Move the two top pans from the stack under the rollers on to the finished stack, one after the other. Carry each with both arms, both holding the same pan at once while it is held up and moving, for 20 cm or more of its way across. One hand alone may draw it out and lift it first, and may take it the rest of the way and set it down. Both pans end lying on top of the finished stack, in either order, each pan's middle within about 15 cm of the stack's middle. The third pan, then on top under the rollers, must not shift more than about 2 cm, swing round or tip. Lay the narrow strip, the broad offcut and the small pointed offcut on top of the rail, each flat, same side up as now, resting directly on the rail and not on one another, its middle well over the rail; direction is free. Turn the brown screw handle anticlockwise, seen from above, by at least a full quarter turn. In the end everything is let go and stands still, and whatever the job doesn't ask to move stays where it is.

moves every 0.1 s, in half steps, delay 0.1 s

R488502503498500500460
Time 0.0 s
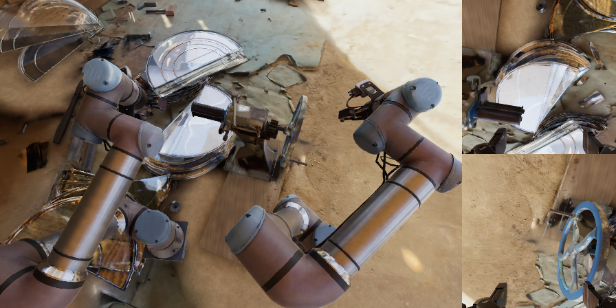C560 R611669384503588547400499508088 L431671398505589546401501510087

R477504507498500500460
R444510519494498501460
R413516529492498501490
R374524544488498499466
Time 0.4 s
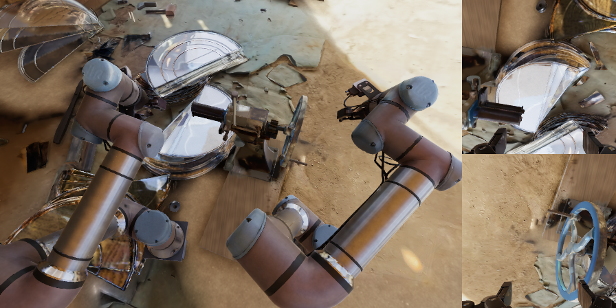C560 R607669385503589546400499508062 L431671398505589546401501510087

R343528551486498500483
R320532560484496500500
R306532564484496500500
R298532565484496500500
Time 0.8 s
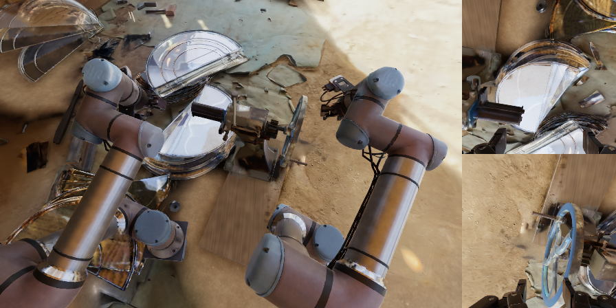C560 R588673392502592540400499507044 L431671398505589546401501510087

R297534567484496500500
R294534565484496498500
R293536568484496498500
R292536566484496498500
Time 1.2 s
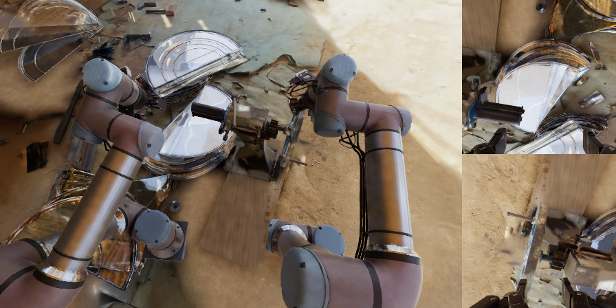C560 R564677400501594533400499505044 L431671398505589546401501510087

R292536566484496500500
R292536566482496500500
R292536566482496500500
R302534562482496500500
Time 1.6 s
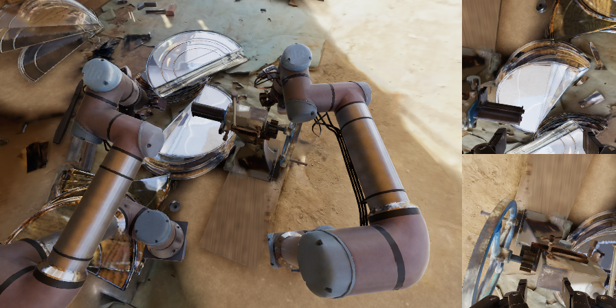C560 R539681408501596527400500503044 L431671398505589546401501510087

R314532559484496500500
R339528550486496500500
R362526543488498499500
R395520533492498499500
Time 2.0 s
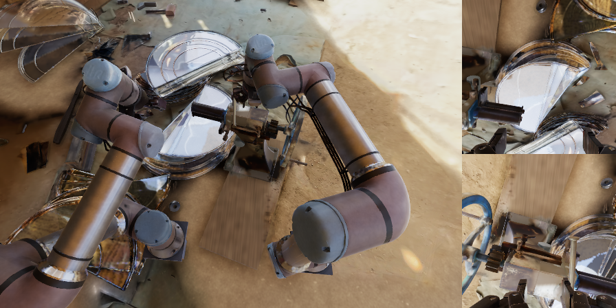C560 R518685415500598520400500502044 L431671398505589546401501510087

R423514526494498499500
R450510516
R471506510
R485504506
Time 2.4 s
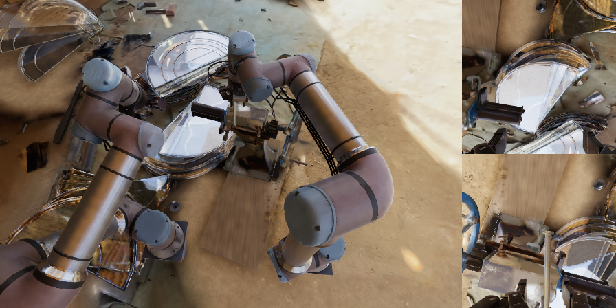C560 R509686418500598518400500501044 L431671398505589546401501510087

R492502503
R496500502
hold
hold
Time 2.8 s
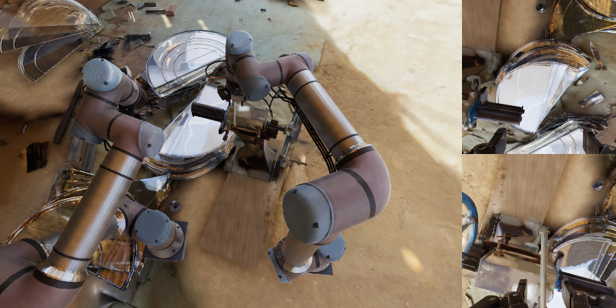C560 R508687418500598517400500501044 L431671398505589546401501510087

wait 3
R500514498496502500500
R500528498490502501500
R498560498480502500500
R496588499470502502500
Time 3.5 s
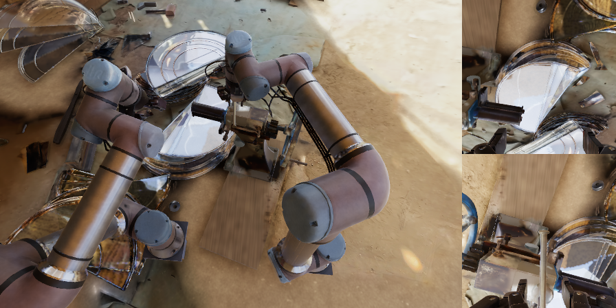C560 R508689418501599515400500501044 L431671398505589546401501510087

R496598499470502502500
R496602499472500501500
R498592498480500500500
R500582498486500500500
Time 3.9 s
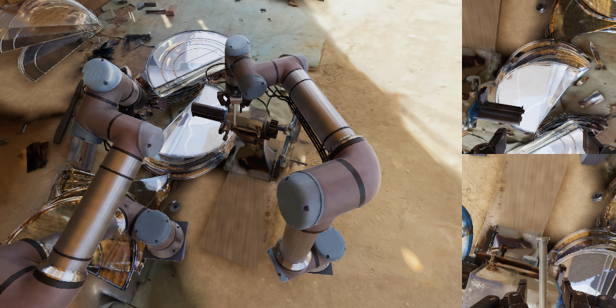C560 R508700418500600503400500502044 L431671398505589546401501510087

R500564498492500501500
R500548500
R500532500498500500474
R500520500498500500474
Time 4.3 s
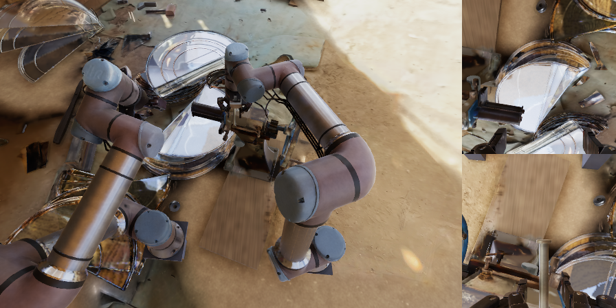C560 R507707418500600500400500502044 L431671398505589546401501510087

R500512500500500500474
R500506500
R500504498500500500484
hold
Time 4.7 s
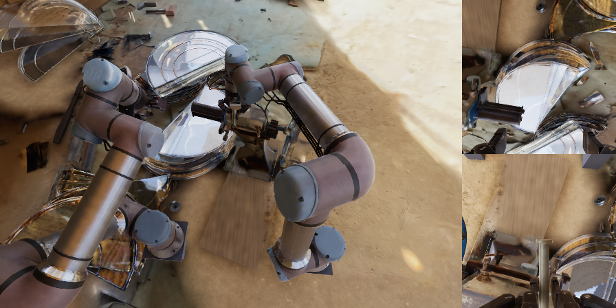C560 R507708418500600500400500502018 L431671398505589546401501510087

hold
hold
hold
hold
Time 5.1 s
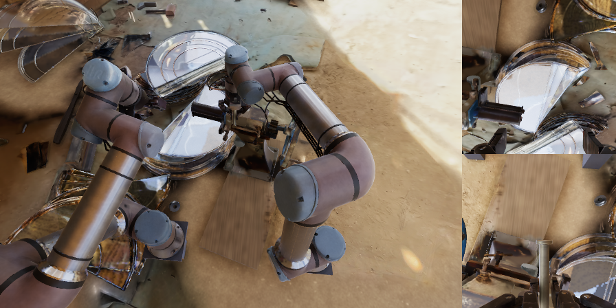C560 R507709418500600500400500502018 L431671398505589546401501510087

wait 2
R508498501500494500500
R514498502500486500500
R533500504500468500500
R549500506500450500500
R564502510500434500500
R573502517500424500500
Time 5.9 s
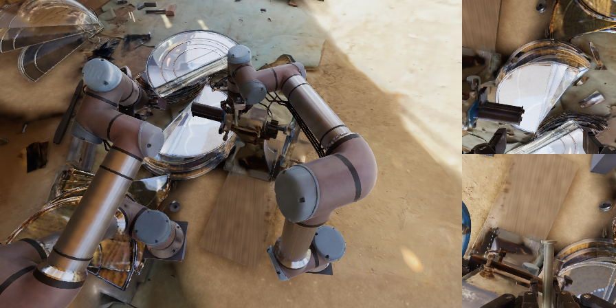C560 R511709418500600500401500487018 L431671398505589546401501510087

R576500525500418500500
R578500531500414500500
R575500539500412500500
R574500543500412500500
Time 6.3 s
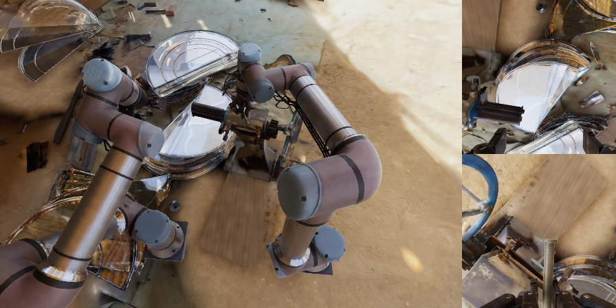C560 R520709421500600500411500454018 L431671398505589546401501510087

R569500550500412500500
R563500557500412500500
R558502563500412500500
R553502570500412500500
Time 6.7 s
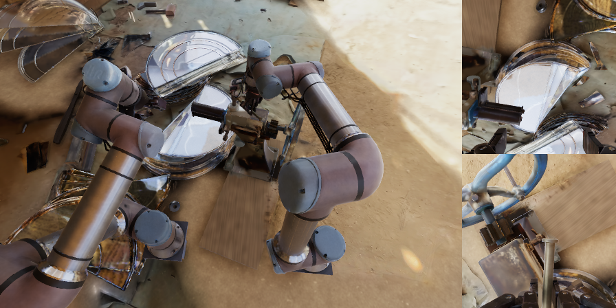C560 R528708427500600500434500425018 L431671398505589546401501510087

R545502575500412500500
R540502578500410500500
R532502581500410500500
R524502584500410500500
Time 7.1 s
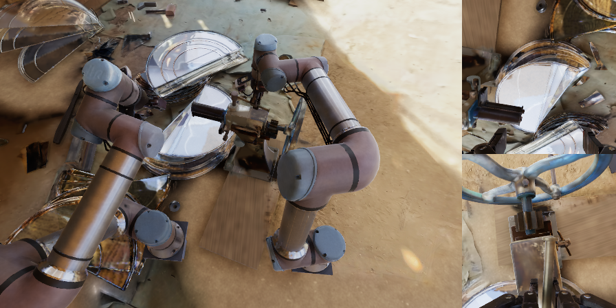C560 R533708435500600500466500406018 L431671398505589546401501510087

R516502583500412498500
R510502583500414498500
R503502574500424498500
R500502566500432500500
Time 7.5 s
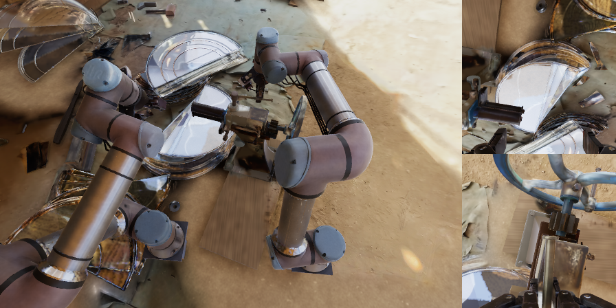C560 R535708445500600500501500400018 L431671398505589546401501510087

R498502553500448500500
R497502541500460500500
R499502526500474500500
R500502516500484500500
